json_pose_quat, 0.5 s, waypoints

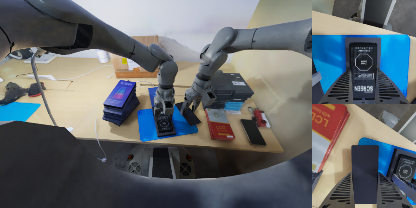R 232 -155 57, -1 12 -99, -41 90 12, 69. L 201 -13 33, 0 1 -100, -17 99 1, 68. Base. Head 0 47. Camera -234 26 624, 68 0 -73, 1 -100 0
{"right": {"position": [0.232, -0.155, 0.057], "rotation": [0.007, -0.212, 0.975, 0.062], "gripper": 0.069}, "left": {"position": [0.201, -0.013, 0.033], "rotation": [0.001, 0.084, -0.996, -0.003], "gripper": 0.068}, "base": [0.000, 0.000, 0.000], "head": [0.000, 0.817]}

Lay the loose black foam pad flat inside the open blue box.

{"right": {"gripper": 0.064}, "left": {"rotation": [0.000, 0.085, -0.996, -0.003], "gripper": 0.081}}
